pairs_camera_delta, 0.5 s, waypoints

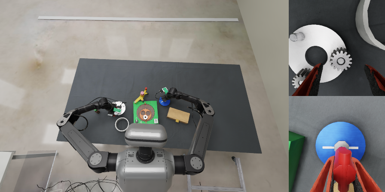R 201 28 1223, -5 20 98, 92 -36 12, 22. L -262 145 1185, 17 39 90, -22 91 -35, 60. Camera 1225, 0 -37 -93

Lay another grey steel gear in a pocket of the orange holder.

R: position x=+0 y=+0 z=+0 rotation rx=-0.1 ry=-0.1 rz=+0.0 grip=-22 | L: position x=-2 y=+11 z=+36 rotation rx=-0.1 ry=-0.2 rz=-0.1 grip=+1
